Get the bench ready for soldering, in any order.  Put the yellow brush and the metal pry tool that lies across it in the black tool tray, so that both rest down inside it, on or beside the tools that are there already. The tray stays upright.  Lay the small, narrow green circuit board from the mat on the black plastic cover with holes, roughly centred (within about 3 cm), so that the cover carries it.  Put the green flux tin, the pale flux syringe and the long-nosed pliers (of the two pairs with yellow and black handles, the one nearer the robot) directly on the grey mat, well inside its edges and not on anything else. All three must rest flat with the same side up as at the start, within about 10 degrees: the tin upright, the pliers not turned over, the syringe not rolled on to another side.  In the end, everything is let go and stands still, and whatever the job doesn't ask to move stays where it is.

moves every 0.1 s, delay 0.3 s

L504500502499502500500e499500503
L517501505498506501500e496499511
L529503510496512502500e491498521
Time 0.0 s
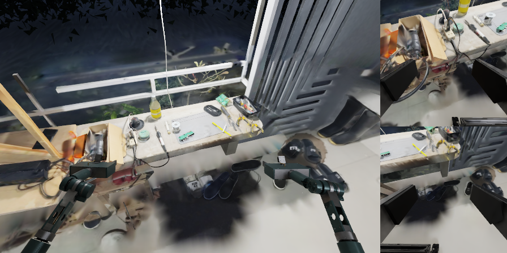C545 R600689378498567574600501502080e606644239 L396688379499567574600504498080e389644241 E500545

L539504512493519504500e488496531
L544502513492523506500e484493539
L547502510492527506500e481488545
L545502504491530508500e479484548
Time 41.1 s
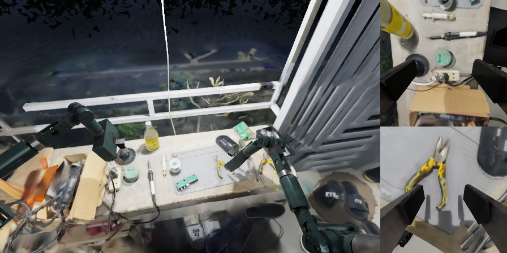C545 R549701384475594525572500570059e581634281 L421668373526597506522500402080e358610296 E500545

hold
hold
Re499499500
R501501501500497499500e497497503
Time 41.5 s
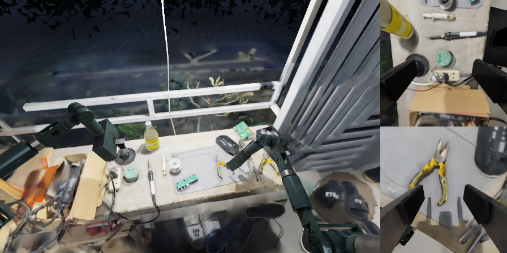C545 R549699383475594525572500570059e582634281 L421668373526597506522500402080e358610296 E500545

R500502504499494498500e495494508
R499504505499492498500e493491512
R497503506499490498500e490489514
R495503505498487498500e488486517
R490503503497484499500e487483519
R486502502497482500500e486481520
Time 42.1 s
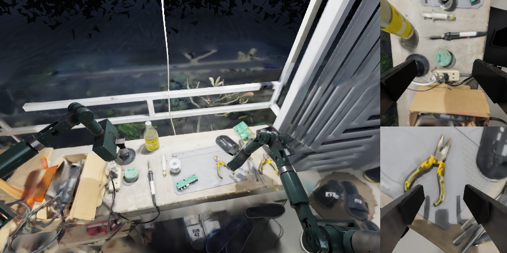C545 R550701385476595521563499578059e579631286 L421668373526597506522500402080e358610296 E500545

R481500500498480501500e485480520
R475498496498479502500e484479519
R470496493498477503500e484477519
R466494490498475504500e485475519
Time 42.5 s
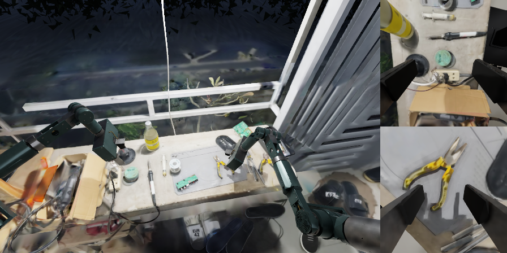C545 R544703385473596510538501592059e574623294 L421668373526596506522500402080e358610296 E500545

R462491488499475505500e485475517
R460489486500475506500e485476515
R460486484500476507500e486476514
R461485483500477507500e488476512
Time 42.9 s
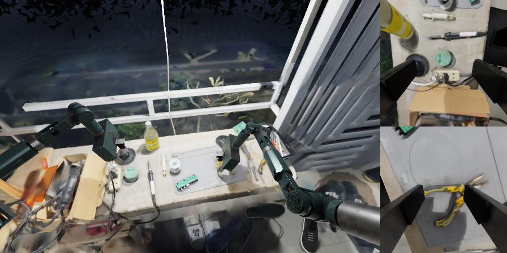C545 R531702381467594496501505600059e567614301 L421668373526596506522500402080e358610296 E500545

R464485484500479507500e490478511
R468486484500482507500e491481508
R474487487501485506500e492487504
R480490490501489504500e494492501
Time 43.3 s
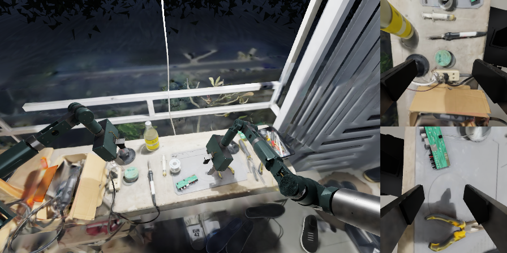C545 R514696373462591482465504594059e562605306 L421668373526596506522500402080e358610296 E500545

R489493494501494502500e496496500
R496497498e497501498
hold
hold
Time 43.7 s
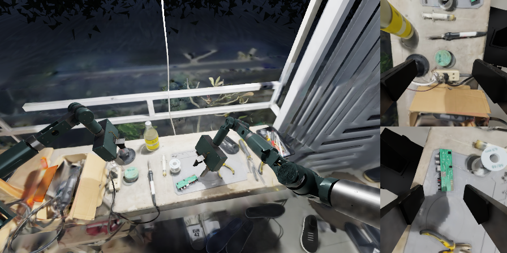C545 R506692369460589477451500587059e560599309 L421668373526596506522500402080e358610296 E500545

hold
hold
R497504499500501500506
R494509498500502500506
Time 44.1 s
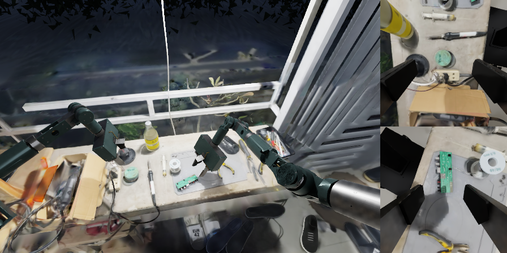C545 R506692369460589477450500586059e559599308 L421668373526596506522500402080e358610296 E500545

R494510497500503500500
R493510496500503500500
R493511497500503500500e508493507
R493510496e511489511
R499512495499501498500
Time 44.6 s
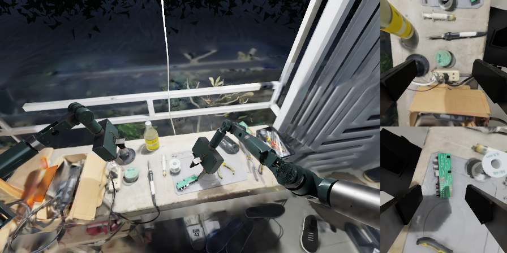C545 R503696368459589479453499588065e560599309 L421668373526596506522500402080e358610296 E500545

R497511497499503499500
R494514498500503500500e496502500 L499502501e499502500
R494513497500503500500e497502501
R493512497
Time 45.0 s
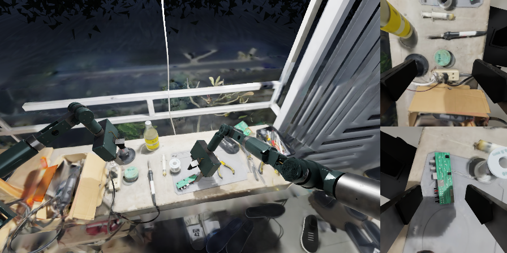C545 R502701362458588480457500590065e564599306 L423670368525597505521500402080e360612293 E500545

R493512496
R495512498
R496508498e497506502 L500498500
R498506500500500500471e498502503
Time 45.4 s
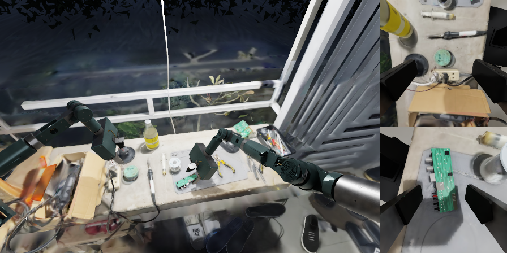C545 R500705361458589481459500591065e563599306 L423668368525597505521500402080e360611293 E500545

R499501499499500501471 L500496500
R499500500499500501491 L500496500
R500501500500500500494 L500497500
R499501500500500500494
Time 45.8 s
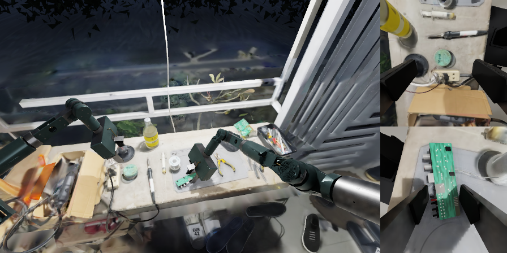C546 R496704359457588482462500592043e559599303 L421665369525597505519500402080e356610296 E500545

R499501500500500500494
R500495500499500500504
R501490500
R503490502e523464528
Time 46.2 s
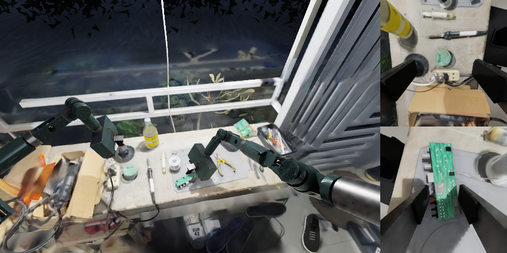C546 R496704359457588482462500592043e559598304 L421665369525597505519500402080e356610296 E500545

R505488502e527460531 Le499504501
R506485505 L500504500
R510488509
R507490504
